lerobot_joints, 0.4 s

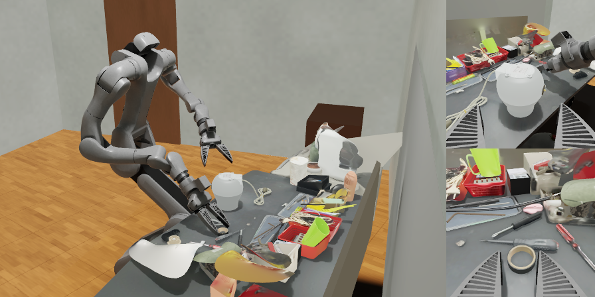R joints -102 -11 -8 -124 29 -32 -40, 452 -275 10, 74 -25 -62, -33 -94 -1, 57. L joints 129 59 -8 -140 -29 10 -12, 314 61 140, 54 -70 -47, -79 -61 0, 119. Camera 968 -1667 884, -32 88 -34, 94 34 0
{"right_j1.pos": -101.5, "right_j2.pos": -11.2, "right_j3.pos": -8.4, "right_j4.pos": -124.0, "right_j5.pos": 28.9, "right_j6.pos": -32.1, "right_j7.pos": -39.7, "right_grip.pos": 47, "left_j1.pos": 128.5, "left_j2.pos": 58.6, "left_j3.pos": -7.7, "left_j4.pos": -140.2, "left_j5.pos": -29.4, "left_j6.pos": 10.4, "left_j7.pos": -12.0, "left_grip.pos": 99}

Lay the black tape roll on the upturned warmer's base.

{"right_j1.pos": -100.7, "right_j2.pos": -11.2, "right_j3.pos": -8.4, "right_j4.pos": -122.7, "right_j5.pos": 28.5, "right_j6.pos": -31.4, "right_j7.pos": -39.6, "right_grip.pos": 48, "left_j1.pos": 128.5, "left_j2.pos": 58.6, "left_j3.pos": -7.7, "left_j4.pos": -140.2, "left_j5.pos": -29.4, "left_j6.pos": 10.4, "left_j7.pos": -12.0, "left_grip.pos": 100}
